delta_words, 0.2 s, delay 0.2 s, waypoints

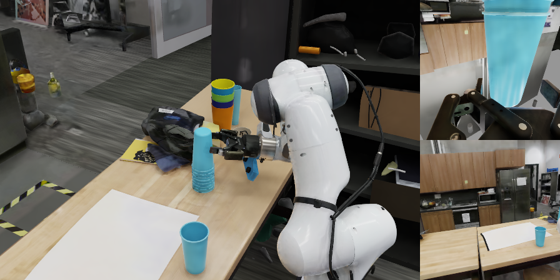R -7 742 1170, -98 -16 -9, 9 -2 -100, 89. Camera 923, 0 53 85, 100 0 0

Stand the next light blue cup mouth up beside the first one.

R left 13 up 2 away 3 tipaway 1 cw 2 tipleft 1 close 1
